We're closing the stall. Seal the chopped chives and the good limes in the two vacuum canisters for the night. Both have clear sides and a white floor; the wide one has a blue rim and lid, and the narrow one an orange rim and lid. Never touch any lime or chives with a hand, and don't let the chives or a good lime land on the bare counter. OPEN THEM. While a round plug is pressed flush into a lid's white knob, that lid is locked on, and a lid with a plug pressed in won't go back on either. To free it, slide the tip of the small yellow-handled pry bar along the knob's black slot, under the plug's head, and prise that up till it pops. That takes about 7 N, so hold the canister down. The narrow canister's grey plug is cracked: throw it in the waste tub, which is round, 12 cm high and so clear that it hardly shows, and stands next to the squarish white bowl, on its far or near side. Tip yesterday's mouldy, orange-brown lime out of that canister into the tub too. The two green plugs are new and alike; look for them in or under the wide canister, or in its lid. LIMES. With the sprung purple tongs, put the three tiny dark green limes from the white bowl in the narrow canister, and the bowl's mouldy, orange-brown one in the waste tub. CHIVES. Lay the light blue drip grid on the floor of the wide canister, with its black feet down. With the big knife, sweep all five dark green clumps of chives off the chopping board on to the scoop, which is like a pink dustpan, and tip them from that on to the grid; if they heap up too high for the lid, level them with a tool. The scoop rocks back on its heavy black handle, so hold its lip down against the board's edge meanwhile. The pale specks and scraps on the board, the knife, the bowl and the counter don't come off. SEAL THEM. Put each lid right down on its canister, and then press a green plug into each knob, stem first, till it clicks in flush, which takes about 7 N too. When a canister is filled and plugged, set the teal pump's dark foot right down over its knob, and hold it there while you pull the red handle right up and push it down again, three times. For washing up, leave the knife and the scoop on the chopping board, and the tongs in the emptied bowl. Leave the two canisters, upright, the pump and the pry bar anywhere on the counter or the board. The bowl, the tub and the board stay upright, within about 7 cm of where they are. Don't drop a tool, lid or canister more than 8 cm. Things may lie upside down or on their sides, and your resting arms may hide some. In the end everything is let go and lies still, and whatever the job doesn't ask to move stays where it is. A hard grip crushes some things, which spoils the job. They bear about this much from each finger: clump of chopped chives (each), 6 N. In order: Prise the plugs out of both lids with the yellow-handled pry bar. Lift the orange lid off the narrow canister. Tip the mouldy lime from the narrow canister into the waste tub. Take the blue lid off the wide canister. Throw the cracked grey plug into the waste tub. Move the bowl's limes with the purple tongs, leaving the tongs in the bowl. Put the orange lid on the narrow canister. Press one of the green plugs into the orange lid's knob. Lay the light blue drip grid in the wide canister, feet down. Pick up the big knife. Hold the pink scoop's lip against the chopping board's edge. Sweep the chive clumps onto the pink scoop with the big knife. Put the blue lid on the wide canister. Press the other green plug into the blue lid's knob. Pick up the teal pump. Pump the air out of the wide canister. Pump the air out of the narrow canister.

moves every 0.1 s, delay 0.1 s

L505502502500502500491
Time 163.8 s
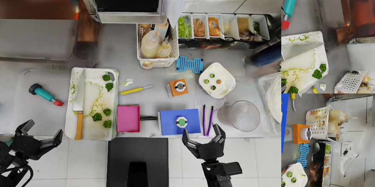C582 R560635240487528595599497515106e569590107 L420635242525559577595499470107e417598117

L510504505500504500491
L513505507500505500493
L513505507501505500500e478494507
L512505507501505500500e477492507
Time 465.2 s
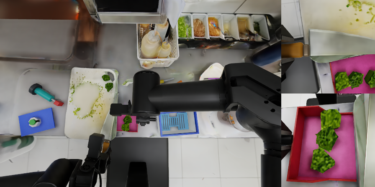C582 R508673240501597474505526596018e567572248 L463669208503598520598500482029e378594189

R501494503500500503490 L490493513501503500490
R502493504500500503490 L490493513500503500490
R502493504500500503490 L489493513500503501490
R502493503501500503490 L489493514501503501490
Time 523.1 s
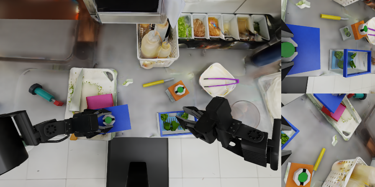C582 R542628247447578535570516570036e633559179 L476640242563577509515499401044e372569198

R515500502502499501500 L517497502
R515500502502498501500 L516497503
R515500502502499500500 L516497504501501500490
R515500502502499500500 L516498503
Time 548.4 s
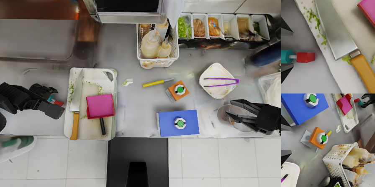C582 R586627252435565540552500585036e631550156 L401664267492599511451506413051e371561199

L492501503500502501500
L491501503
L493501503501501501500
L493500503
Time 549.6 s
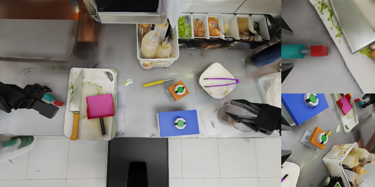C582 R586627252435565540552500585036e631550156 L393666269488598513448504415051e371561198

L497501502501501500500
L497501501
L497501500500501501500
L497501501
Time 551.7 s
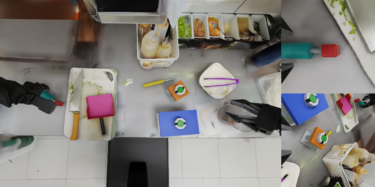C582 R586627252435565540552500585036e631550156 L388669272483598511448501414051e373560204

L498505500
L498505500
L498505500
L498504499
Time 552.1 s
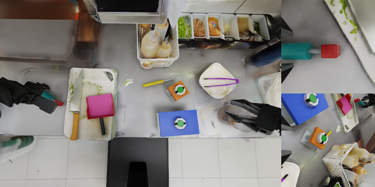C582 R586627252435565540552500585036e631550156 L387671273483598511448501414051e374561205

L498504499
L498505500
L498505500
L498505499
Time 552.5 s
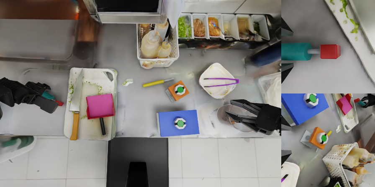C582 R586627252435565540552500585036e631550156 L387673273483598511448501414051e374561206

L498505499
L498506499
L498505499
L498503499500499500467
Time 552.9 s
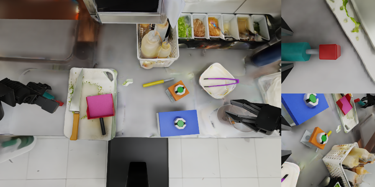C582 R586627252435565540552500585036e631550156 L387675273483598511448501414051e375562207

L498501499500499500467
L498501500500500500477
L498501500500500500489
L498500499500499500489
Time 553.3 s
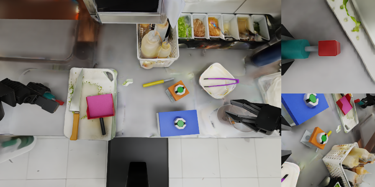C582 R586627252435565540552500585036e631550156 L387675273483598511448501414030e375562208

L499500499500499500489
hold
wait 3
R496496498500496500507 L500498500
R491493496500493500507 L500496500
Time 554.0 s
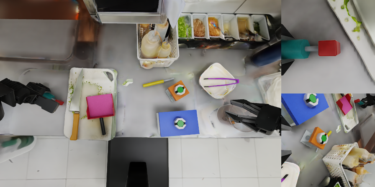C582 R585627252434565539551501586037e631550156 L386675273483598511449501414030e375562207

R489491497501492499500 L500495501
R488490497501492499500 L501493502
R490491497500493499500 L501493502
R490491497500493499507 L501493503
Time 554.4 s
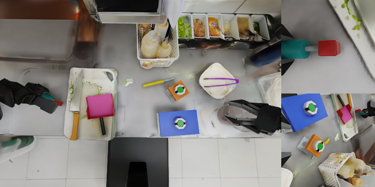C582 R581624250431565532542500591042e631550156 L386674272483598510450500414030e374561206

R489490497500493499507 L501493503
R488490497501493499505 L502493503
R488491497501492499500 L502493503
R489491496500492500500 L502492503
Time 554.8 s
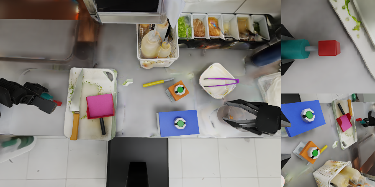C582 R577620248429566524532500595048e631550157 L386672272483598510450500414030e374561205

R490491497500493500507 L507491503
R491492498500494499507 L512490503
R491493498501495499505 L514489503501500499490
R491493497501494499500 L514489503500500498490
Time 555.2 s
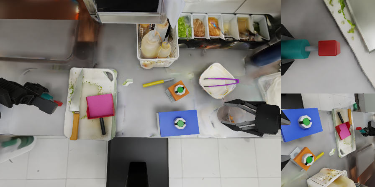C582 R573617247427567517523500597054e631550159 L388669271483598510450500414030e373561204

R491493496500494499500 L514489502
R491492498500494499500 L514489503
R494495499500496500500 L510493503
R495495499501497500507 L511494503502500498490
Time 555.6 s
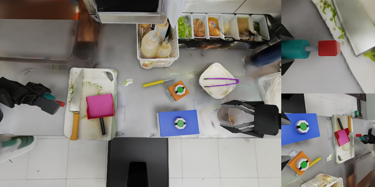C582 R570615246427567511515500599055e632551160 L393667271484598509450500413030e373560203

R494494498500496500507 L513494502
R492493498500495499500 L516493502501500498490
R492494498501495499500 L516493502
R492494497501495500500 L516493502500500498490
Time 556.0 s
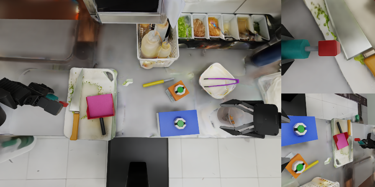C582 R567612245427568507510500600061e632551162 L398665270486599509451501413030e373560203

R492494497500495500500 L517493502
R492493498500494499500 L516492503
R495495499501496499500 L512494503
R495495499501497500507 L512494503501500498490
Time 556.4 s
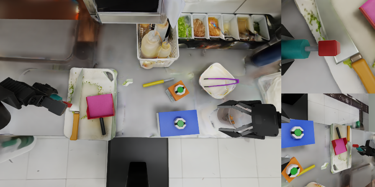C582 R565610243427568502503500600061e632552164 L403664269487599508451501413030e373560204

R493494498500496500507 L514494502
R491493497500494500505 L516493502
R491493497500494499500 L517493501501501498490
R492493498501495499500 L517494501
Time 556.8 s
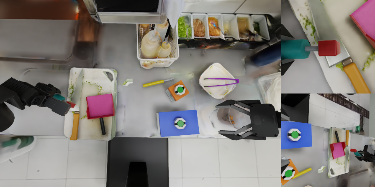C582 R562608242427569497496500600068e632552166 L408662269489599509452502412030e374559205

R492493498501495500500 L516494501501500498490
R492493497500494500500 L517494501
R495495498500496499500 L512496501
R495495499501497499507 L512496501500500499490
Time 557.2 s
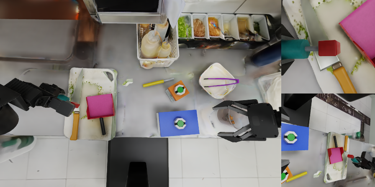C582 R559606241428569492489500599068e633553168 L413660268491599509452504412030e374559206

R493495498500496500507 L514495500
R492494497500494500505 L517494500500501498490
R492493497500494499500 L517494500
R492493498501495499500 L516494500501500498490
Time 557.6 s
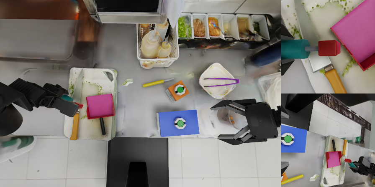C582 R557604240429570487483501599074e633554171 L418659267492599508453504412030e375558208

R492493498501495500500 L517495500
R493494497500495499500 L517495500500500498490
R495496499500497499500 L512496501
R497498500 L511496501
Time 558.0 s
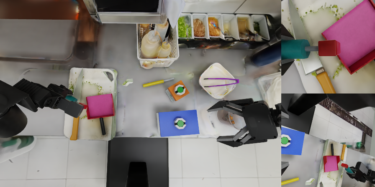C582 R554601239431570483477501597074e633555173 L424658266494600508454504411030e376558210

L514495500500500498490
L518494500
L517494501501500498490
L517495500501500497490
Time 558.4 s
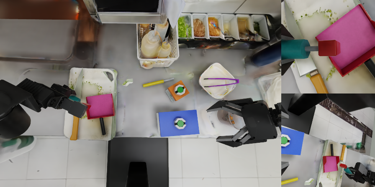C582 R553601239431571483476500597074e633555174 L428656266496600507455505411030e377558211

L516495499
L517494499500500498490
L513496500
L512496501501500498490
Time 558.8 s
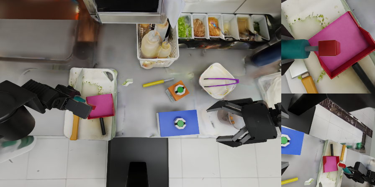C582 R553601239431571483476500597074e633555174 L434655265499600507456506411030e378557213

L514495500500500497490
L517494500500500496490
L517494500501500496490
L517495499500500497490
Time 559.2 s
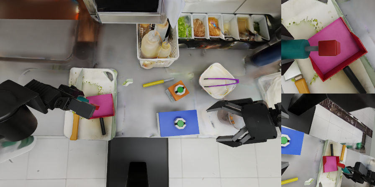C582 R553601239431571483476500597074e633555174 L439653264503600507457507410030e379557215

L517495500500500497490
L517494501501500497490
L511496500
L512496500500500497490
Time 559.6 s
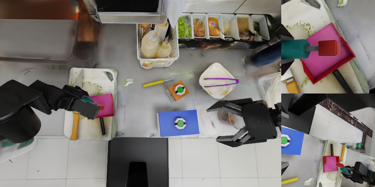C582 R553601239431571483476500597074e633555174 L444652264506600507458509409030e380557217

L515495499500499496490
L516494500500499496490
L517495499500500496490
L517494500501500496490
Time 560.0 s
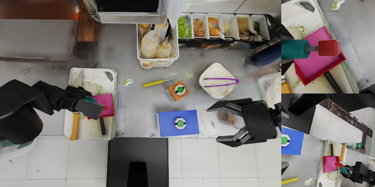C582 R553601239431571483476500597074e633555174 L449650263511599506461510409030e381558218

L517494499500499496490
L517494499500499496490
L512496500
L511496500500500497490
